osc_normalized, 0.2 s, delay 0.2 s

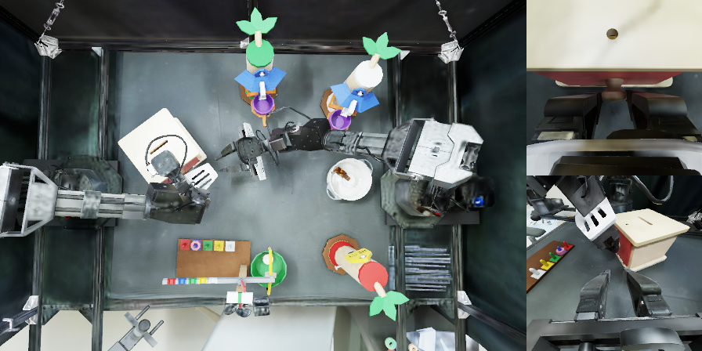R 76 85 76, -26 91 -33, 96 28 1, 24. L 44 181 57, 39 31 -87, 61 -79 0, 22. Camera 2 -3 852, 6 -3 -100, 0 -100 3

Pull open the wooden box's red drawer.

[-0.004, 0.002, -0.003, -0.003, 0.002, 0.001, 0.31, -0.122, -0.093, 0.001, -0.004, 0.003, -0.003, 0.66]
